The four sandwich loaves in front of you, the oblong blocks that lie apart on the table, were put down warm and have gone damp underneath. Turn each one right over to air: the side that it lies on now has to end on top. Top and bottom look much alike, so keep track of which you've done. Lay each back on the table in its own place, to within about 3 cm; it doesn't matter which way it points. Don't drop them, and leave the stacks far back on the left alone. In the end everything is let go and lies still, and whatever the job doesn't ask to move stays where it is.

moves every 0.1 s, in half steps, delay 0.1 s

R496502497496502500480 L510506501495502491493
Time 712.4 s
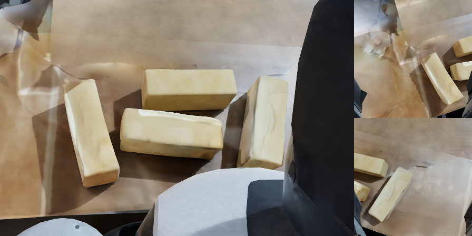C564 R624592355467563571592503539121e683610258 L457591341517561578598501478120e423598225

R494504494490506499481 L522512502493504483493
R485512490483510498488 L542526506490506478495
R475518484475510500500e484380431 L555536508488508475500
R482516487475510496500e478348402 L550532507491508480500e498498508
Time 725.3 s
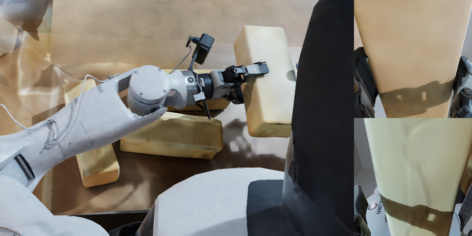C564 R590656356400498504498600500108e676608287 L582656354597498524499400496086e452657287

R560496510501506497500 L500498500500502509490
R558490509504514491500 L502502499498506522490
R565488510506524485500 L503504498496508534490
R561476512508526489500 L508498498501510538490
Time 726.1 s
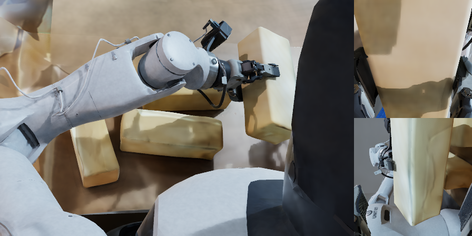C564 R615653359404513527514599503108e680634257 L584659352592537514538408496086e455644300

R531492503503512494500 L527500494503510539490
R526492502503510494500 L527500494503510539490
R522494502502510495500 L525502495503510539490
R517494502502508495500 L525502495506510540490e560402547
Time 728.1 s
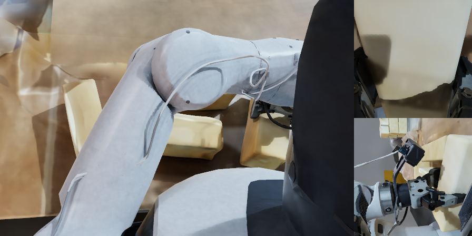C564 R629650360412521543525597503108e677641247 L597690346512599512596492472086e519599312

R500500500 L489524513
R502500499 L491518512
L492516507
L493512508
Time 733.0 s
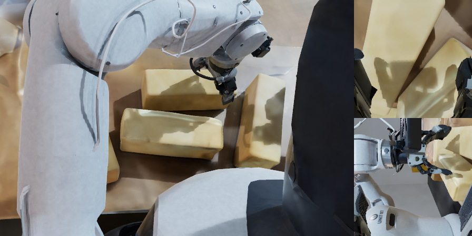C564 R602653367402505517506600503108e678606283 L561686359516599503544496410097e490583314

R472512504497490504500 L467502514500522500500
R477510504497492504500 L472504511500518500500
R478506505497492504500 L478504510502518499500e479510503
R478506505499492503500 L478504510502516499500
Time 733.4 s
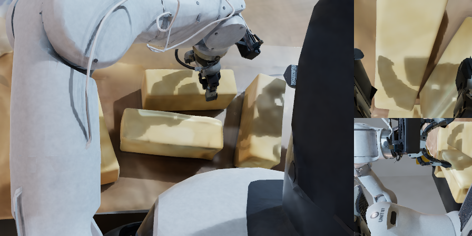C564 R596655368401502510502600501108e673604292 L554686361516599501527496404097e486583314

R482504505499494503500 L487502505500514500500
R488504502 L491500505500510500500
R489504501499496503500 L491502505500508500500
R489502504 L490502506500510500500
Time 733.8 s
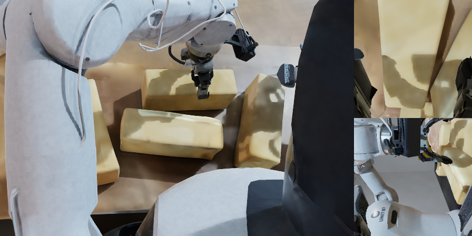C564 R593656369400500507500600500108e671605297 L552687362516599499517497402097e484584314

R489502504501496502500e498512508 L490502506500510500500
R489500504e498514505 L491502505500510500500
R494500501 L493502504500508500500
R498502501 L495500503
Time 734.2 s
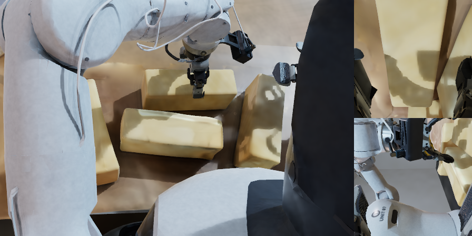C564 R590656369400499504499600501108e670607298 L550687362515599498509496400097e483585314

hold
hold
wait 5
L504510503
L505520504500502500500
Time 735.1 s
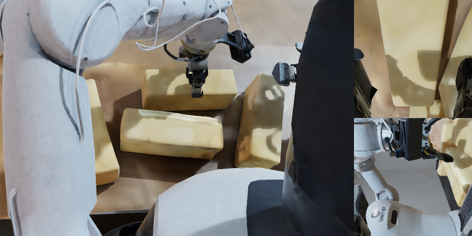C564 R590656369400499505499600500108e670607298 L550688362515599498509497400097e483585314

L504536503
L503544501
L502544499
L502540499
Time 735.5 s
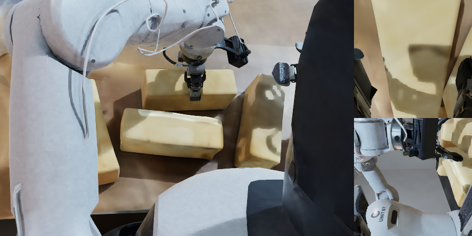C564 R590656369400499504499600500108e670607298 L550694363515599498508497400097e484589316

L502528499
L501518497
L502508499502502499460
Re503510496 L502504499500502500460
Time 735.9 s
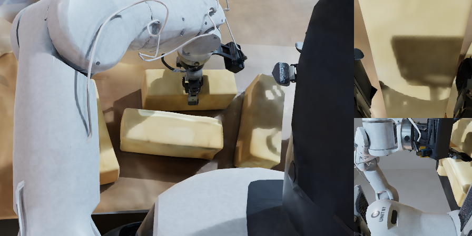C564 R590656369400499504499600500108e670607298 L551699363516599498507497400091e485592317

Re503510496 L500502500500500500460
L499502503500500500460
L499502503500500500460
L499502503500498500460
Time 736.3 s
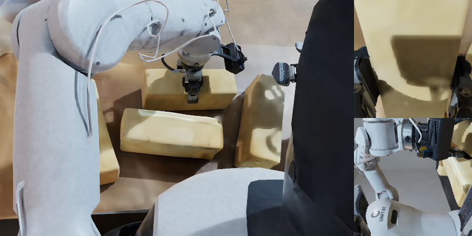C564 R590656369400499504499600501108e670608298 L551699363516599498507497400081e485592317

L498488501
L498474501
L501446502497500499490
L506424503494500497490
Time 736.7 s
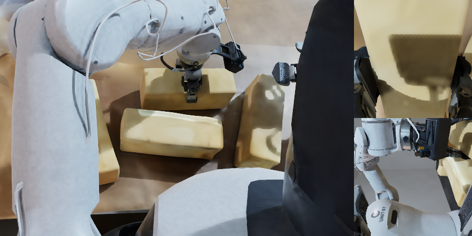C564 R590656369400499504499600501108e670608298 L550697362515599496507495400081e484591316

L508434510496500497490e488488495
L506436510489500497490e495500498
L507430501476498495490
L508426507478498494490
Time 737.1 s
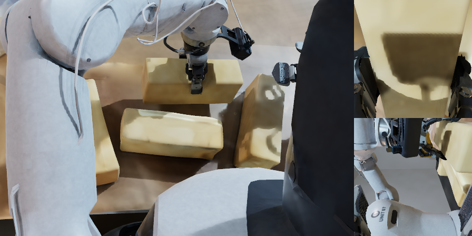C564 R590656369400499504499600501108e670608298 L549684361516598486507485401081e483588315

L511426508478492494490
L513424507474486494490
L511450508484490495490
L517464506485484494490
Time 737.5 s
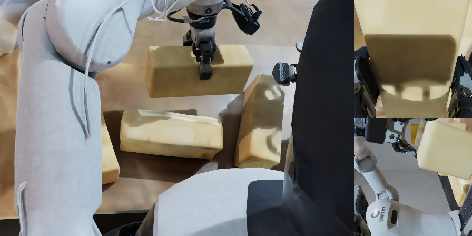C564 R590656369400499504499600501108e670608298 L550670360520593470512468406081e487589316

L522460495477474492490
Re503510496 L527462499476470490490
Re504510495 L522472499476470490490
L514486501480472493490
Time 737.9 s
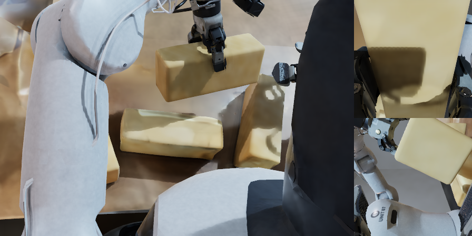C564 R590656369400499504499600501108e671608297 L556663359532585459525451417081e490591316

L509490504481470495490
L516492500478470489490
L516494500479470487490
L516496500480470484490
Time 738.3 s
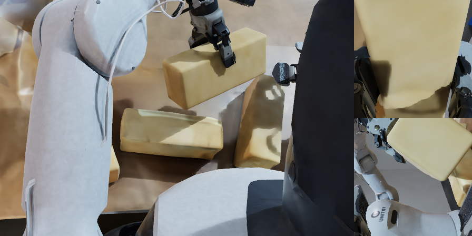C564 R590656369400499504499600501108e671609297 L558661359546577455539437432081e490591317

L514494497480472481490
R497500499 L511494496480470481490
R493500499 L508492498482470480490
R485500497 L506492499484472479490
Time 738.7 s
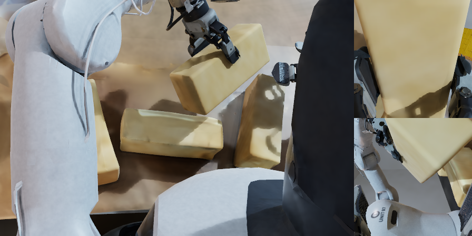C564 R590656369400499505499600501108e671609297 L561661360564564458544424451081e482593316

R477498496 L505492497483472477490
R472498495 L505492497483470477490
R470498496 L503492498485470476490
R480498497 L503492498492484486490
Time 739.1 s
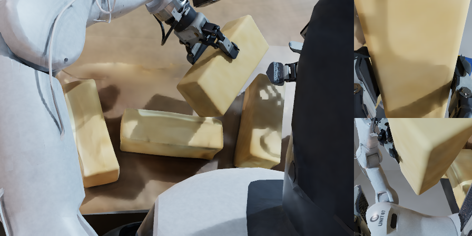C564 R586656369400499505499600500108e670608298 L562660361581549468540414470081e472594315

R485498497 L505492497492484486490
R483500498 L507490501492478482490
R484500495 L502492499493484483490
R486500496 L503492498493484483490
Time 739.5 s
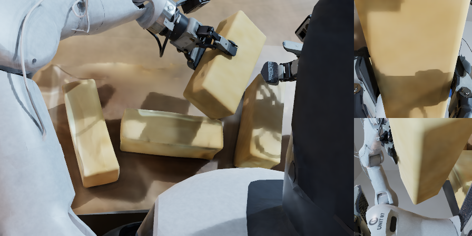C564 R582656369400499505499600500108e669608299 L562659361589539477535408480081e464595312

R487500498 L505490502494480481490
R487500498 L503490498495482482490
R487500498 L504490500494478481490
R486498496 L505490502494472476490
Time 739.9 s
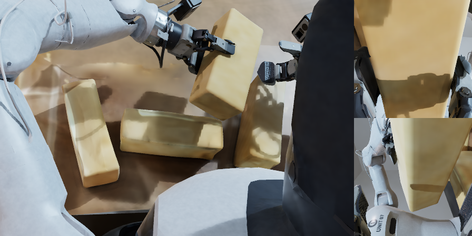C564 R580656369400499505499600500108e669608300 L562658362596527489526404488081e458597310

R489498497e500508500 L502492499494472473490
R492498498e502510499 L503494496496472472490
L502494499498470471490
L503494496498472471490e471540484
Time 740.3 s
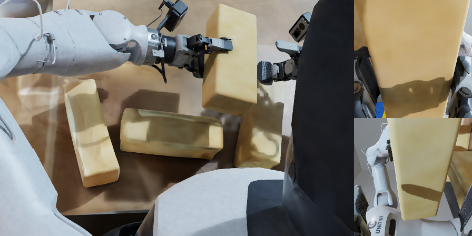C564 R579656369400499505499600501108e669608300 L562657364599509510510401494081e451601307

L502494495498480480490e477536488
L503490496498486485490
L504486500501494490490
L504490500
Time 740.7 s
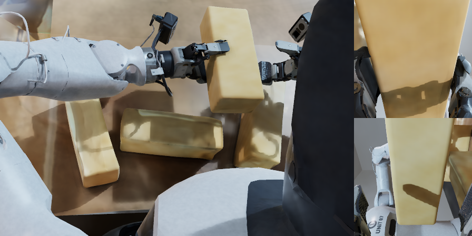C564 R578656368400499504499600501108e669609300 L561657364597498524499400496081e447607305

L504488503
L504488503
L504490503
L504490503
L503492501
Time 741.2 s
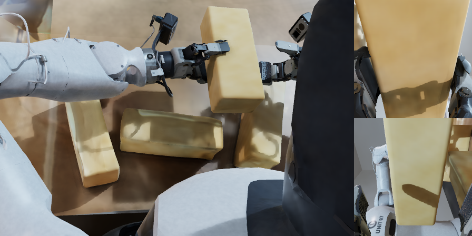C564 R578656368400499504499600501108e669609300 L561656364597497524498400495081e447607305

L502494499
L500496500
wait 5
R482500496
R465500494
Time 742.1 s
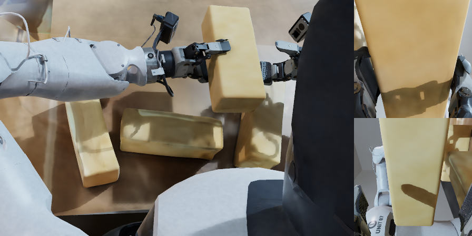C564 R578656369400499505499600500108e669608300 L562655364597496524497400495081e447607305

R444500490
R432500489
R444500490
R464500493 Le493512495
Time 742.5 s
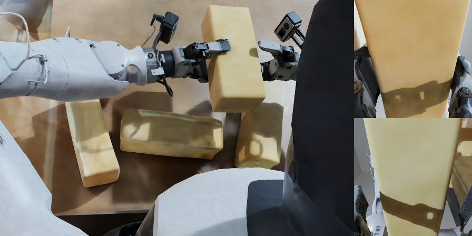C564 R567656367400499505499600500108e666608304 L562655364597496524497400495081e447607305

R485500497498498501460 Le493512495
R494498497498498501460
R497500499500500500460 L502504499
R498502501500500500460
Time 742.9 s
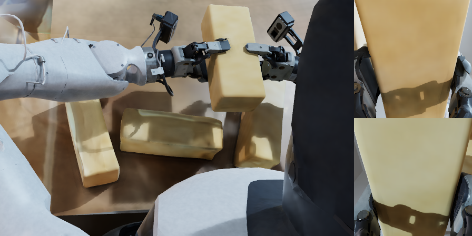C564 R564656367400498504498600500082e664607305 L561655365597496524497400495081e446608304

R500500500500498500460
R499500498500498500460
L501500497500500500522
L501500497500500500522
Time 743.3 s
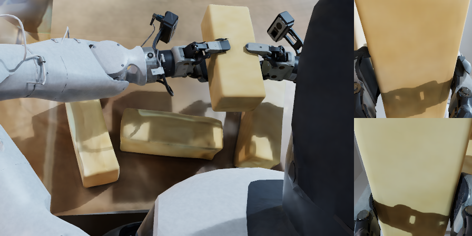C564 R564656367400498504498600500082e664607306 L561655365597496524497400495082e446608304

L502500499500500500519
R499496503 L497506502
R499496503 L497506502
L498506501
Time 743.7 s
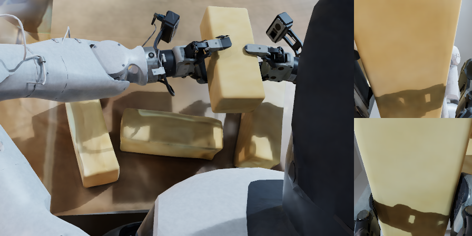C564 R564657366400499504499600499082e664607306 L562654365597495524497400495102e446608304

L498506501
L480504497
L463502495
R500500500502494495490 L443500495
R502500499502486487490 L431498495
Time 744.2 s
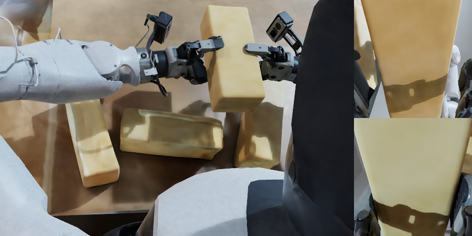C564 R564656366400499503499600499082e664607306 L557655364597496524497400495102e443608302

R501498502502486487490 L437500498e461510462
R499498503505482484490 L439498497e462512460
R500502500506476478490 L434496496
R499498503506484485490 L452498499
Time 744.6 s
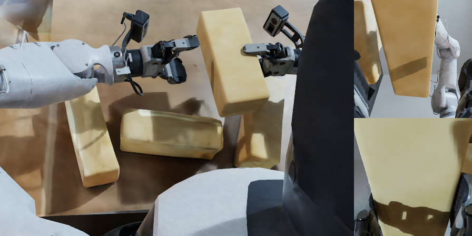C564 R563657366401510490510599501082e661604309 L544655363597496523497400495102e436609295

R500498504507482484490 L454498500
R502502499508474477490 L445498496
R497498504511470475490 L438498500
R496498505513470474490 L444498499
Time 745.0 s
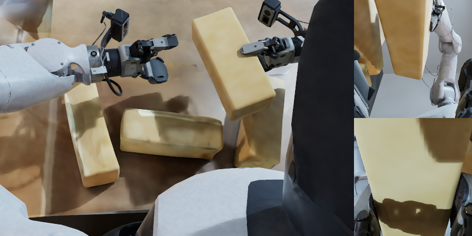C564 R563657365407524474523597510082e655601313 L533656362597496523497400495102e431609289

R494500506514472476490 L451498498e481510469
R491498505515472478490 L454498500e482512471
R487500505515472478490 L461498499
R482500505517470477490 L463498500
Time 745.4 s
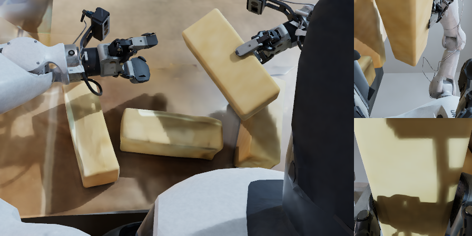C564 R560657365420543458535590525082e644596319 L523656361597496524497400495102e428610283

R481500506518470479490 L468496500
R478500505520470482490 L470496500
R478500505520472482490 L473498501
R478500505520472482490 L475498500
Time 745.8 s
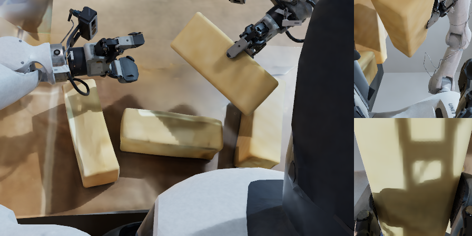C564 R555657364438559448539580545082e632593323 L517656360597496524497400495102e426611280

R478500505524470485490 L478498501
R478500505524470486490 L479498500
R478498505524472486490 L482498501
R482500508524472486490 L482496501
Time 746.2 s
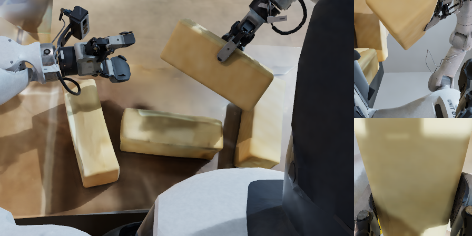C564 R550657364457574448534567566082e620590325 L513656360597496524498400495102e425611279

R483500507524472486490e435468490 L485496502
R483500507525472488490e446472489 L487498501
R482500508526472490490 L488498500
R481500506526472493490 L488498500
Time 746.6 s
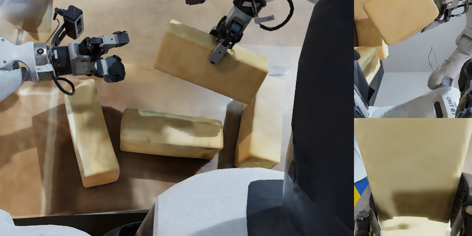C564 R545657363474585455522551583082e609584323 L510656360597496524498400495102e425611278

R482510505527470494490 L489496501
R485518506527472494490 L489496501
R490542503528472496490 L492496502
R492560502529472498490 L492498502
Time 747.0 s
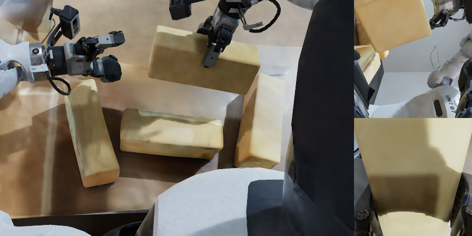C564 R540660363485594468504533594082e604580321 L508656360597496524498400495102e424611277

R500570500526482497490e520502503 L494498501
R501572502527490499490e534508508 L494498501
R496558497521492504490 L496496500
R501556493517494502490 L496496500
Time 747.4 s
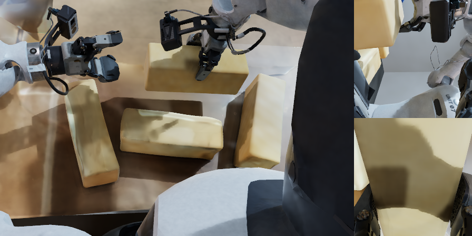C564 R539674363489598486491513599082e605580320 L507656360597496524498400495102e424611277

R503554501514500501490 L496496500
R506552499512502500490 L497496502
R505532502507502501490 L497496502
R507526501 L498496501
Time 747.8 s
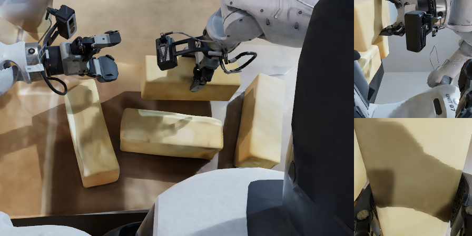C564 R538684362487599496490503599082e606581321 L507656359597496524498400495102e424611276

R506526506
R506528506 L498496501
R503522505 L498496501
R503516505
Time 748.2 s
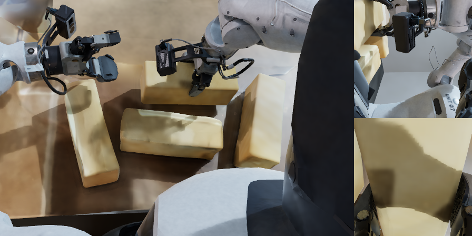C564 R539688362487599496490503599082e606583322 L506655359597496524497400495102e424611276

R503512505
R504512507 L498500501
R504512507
R504512507 L498500501
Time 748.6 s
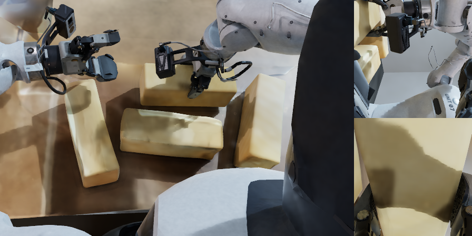C564 R539691362487599496490503599082e606585323 L506655360597496524497400495102e424611276

R503512505
R503510505 L497500499
R504506507
R504502507
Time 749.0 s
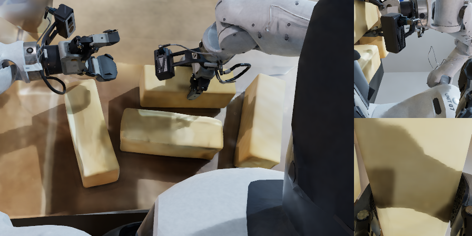C564 R539693362487599496490503599082e606586323 L506655360597496524497400495102e424611276

R504500507
R503500505
R503500505
R503500505
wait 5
R500504500
R500510500
R499510498500500500514
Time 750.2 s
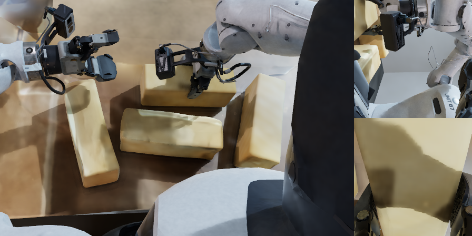C564 R539693363487599497490502600082e606586323 L506655360597496524497400495102e424611276

R501506497500500500513
R501502497500498500510
R500502496
R502504495
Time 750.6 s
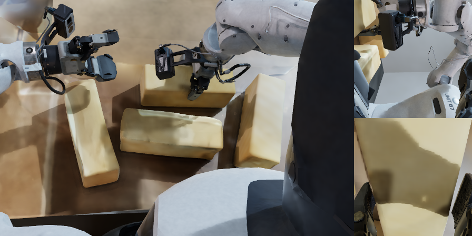C564 R539693363487599498490501600092e606586324 L506655360597496524497400495102e424611276

R502504495
R502504495
R501480497
R501456497
R497436504
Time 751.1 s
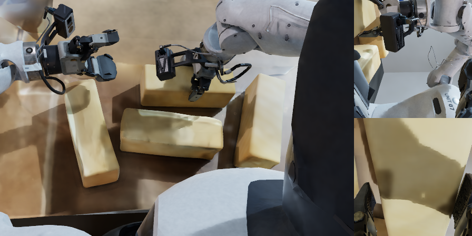C564 R539691362487599496490502599092e606585323 L506655360597496524497400495102e424611276

R499430503
R493456488502502499500 L497500495
R488484470502504499500 L491500489
R483500445500504500500 L483500477
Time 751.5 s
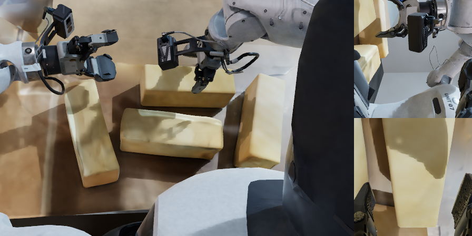C564 R538681361487599497491502600092e607578320 L505655359597496524497400495102e424611275

R479498434500506500500 L477502471
R483498448 L481502478
R484500450500502500500 L483500477
R480500440500506500500 L480500472
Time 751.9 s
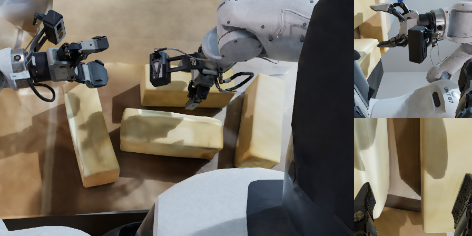C564 R535681350487599498495502600092e607574317 L501655355597496524497400495102e422610271

R483500445 L483502477
R486500455500502500500 L485500481
R487502459 L487500480
R486502458500502500500 L486502483
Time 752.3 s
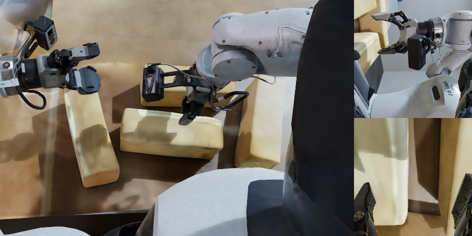C564 R532682340487599498499502600092e605572315 L497655350597496524497400495102e420610266

R488502466 L490502485
R493500479 L494500490
R496500484500502500500 L498500492
R494500485 L498500492
